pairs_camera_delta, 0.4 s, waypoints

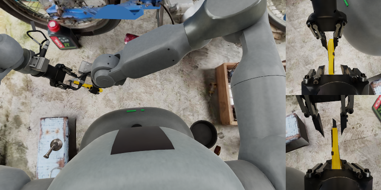R -228 -35 774, -42 13 90, 24 -94 25, 21. L -289 -52 735, 35 23 91, -24 96 -16, 41. Camera 1000, 4 -18 -98

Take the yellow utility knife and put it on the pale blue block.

R: position x=+1 y=+2 z=+1 rotation rx=+0.1 ry=-0.1 rz=-0.4 grip=-21 | L: position x=+7 y=+2 z=+16 rotation rx=+0.1 ry=+0.2 rz=-0.1 grip=+1
